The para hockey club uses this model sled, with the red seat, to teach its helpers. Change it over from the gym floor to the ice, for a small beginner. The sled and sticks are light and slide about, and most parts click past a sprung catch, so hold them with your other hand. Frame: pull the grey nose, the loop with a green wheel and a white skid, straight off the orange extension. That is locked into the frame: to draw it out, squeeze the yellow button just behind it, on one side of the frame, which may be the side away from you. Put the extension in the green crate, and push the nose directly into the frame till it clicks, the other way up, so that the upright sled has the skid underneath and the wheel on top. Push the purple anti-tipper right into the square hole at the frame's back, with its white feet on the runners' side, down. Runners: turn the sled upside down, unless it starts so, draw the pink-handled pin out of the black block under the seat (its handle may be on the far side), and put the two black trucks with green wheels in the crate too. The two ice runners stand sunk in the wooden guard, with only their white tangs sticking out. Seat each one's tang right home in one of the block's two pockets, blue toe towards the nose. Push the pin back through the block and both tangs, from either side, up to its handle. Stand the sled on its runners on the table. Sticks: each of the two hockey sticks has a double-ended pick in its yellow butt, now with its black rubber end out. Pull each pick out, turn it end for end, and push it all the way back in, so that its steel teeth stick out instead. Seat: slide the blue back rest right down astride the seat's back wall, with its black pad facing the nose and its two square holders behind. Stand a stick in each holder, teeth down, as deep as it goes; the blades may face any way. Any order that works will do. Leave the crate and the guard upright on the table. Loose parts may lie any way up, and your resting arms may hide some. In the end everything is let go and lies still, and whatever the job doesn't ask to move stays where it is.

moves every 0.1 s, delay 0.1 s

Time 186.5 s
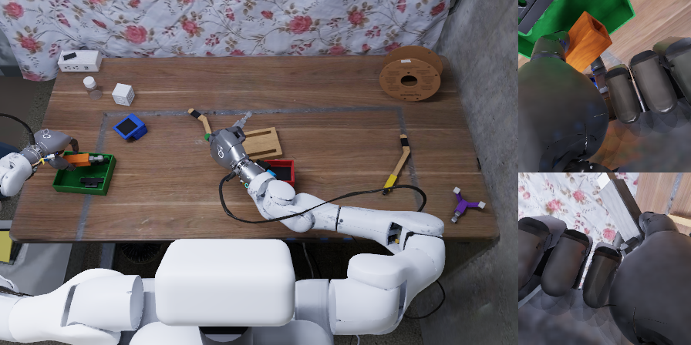C560 R476766431517544588573554458019e586733340 L352794426499600501486499599025e364719309

L485515511499496497490
L497526507
L503527501
L503526500
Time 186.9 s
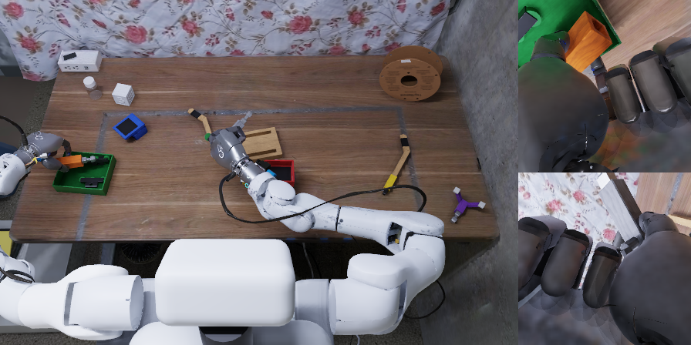C560 R476766431517544588573554459019e586733340 L348802428501600499483501598025e368723318

L501527503
L502520501499500499517
L503507501499500499517
L500498503501500500513
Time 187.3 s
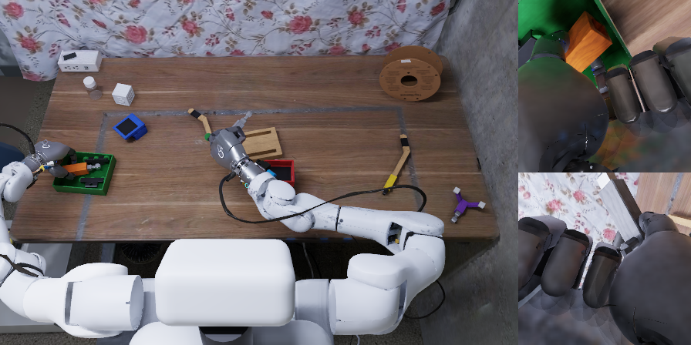C560 R476766431517544588573554459019e586733340 L348809429502600499483501598035e370725322

hold
hold
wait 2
L501486500
L503471500499500500500
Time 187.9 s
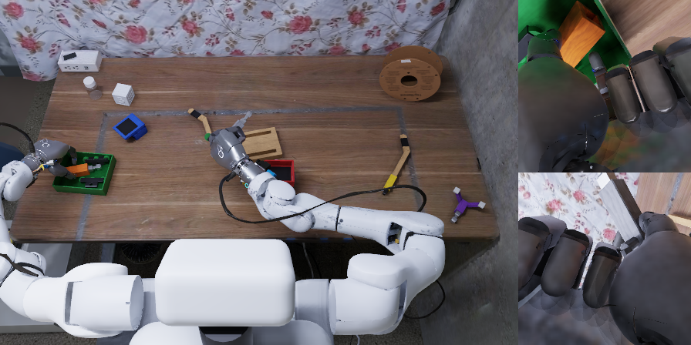C560 R476766431517544588573554459019e586733340 L349807429502600499482501598037e369724321

L501471501
L508473502498500499500
L516473502496499497500
L517471504497499497500
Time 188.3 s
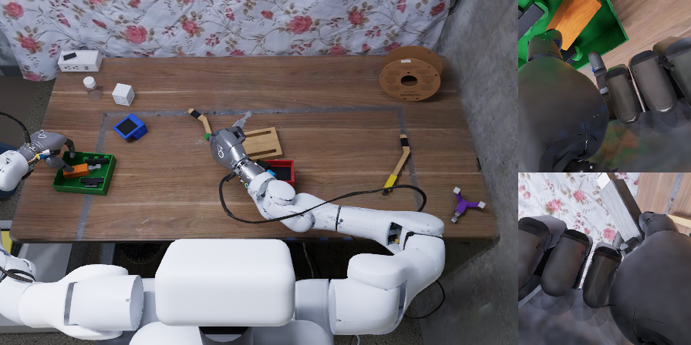C560 R476766431517544588573554459019e586733340 L352795430505600495481505598037e367722317

L520475504495498497500
L526477505493498496500
L530476507493499495500
L521482507496499497500
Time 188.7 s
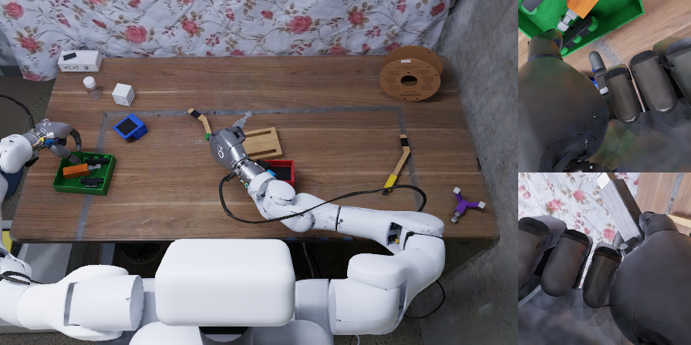C560 R476766431517544588573554459019e586733340 L361787431511598485479517596037e366721316

L523482508496499497500
L529481507494498495500
L533476510494499494500
L523483507496499496500
